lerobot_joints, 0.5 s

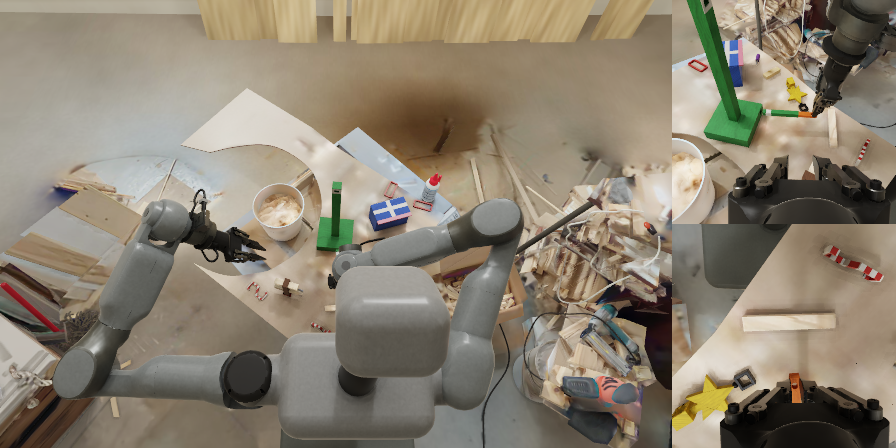R joints 48 69 -83 123 -2 -10 -67, 323 24 60, 21 6 -98, -7 100 5, 11. L joints 154 2 -142 -112 -42 33 83, 342 241 262, 7 -66 -75, -99 -12 1, 28. Camera -119 35 1295, 47 0 -88, 0 -100 -1
{"right_j1.pos": 47.5, "right_j2.pos": 68.8, "right_j3.pos": -83.2, "right_j4.pos": 123.1, "right_j5.pos": -1.7, "right_j6.pos": -9.8, "right_j7.pos": -67.3, "right_grip.pos": 13, "left_j1.pos": 153.9, "left_j2.pos": 2.3, "left_j3.pos": -141.5, "left_j4.pos": -111.5, "left_j5.pos": -42.1, "left_j6.pos": 33.4, "left_j7.pos": 83.3, "left_grip.pos": 32}

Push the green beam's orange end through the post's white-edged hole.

{"right_j1.pos": 54.7, "right_j2.pos": 54.6, "right_j3.pos": -77.4, "right_j4.pos": 126.7, "right_j5.pos": -22.6, "right_j6.pos": 33.7, "right_j7.pos": -49.8, "right_grip.pos": 0, "left_j1.pos": 131.2, "left_j2.pos": 28.6, "left_j3.pos": -112.5, "left_j4.pos": -99.4, "left_j5.pos": -45.4, "left_j6.pos": 21.0, "left_j7.pos": 87.5, "left_grip.pos": 32}
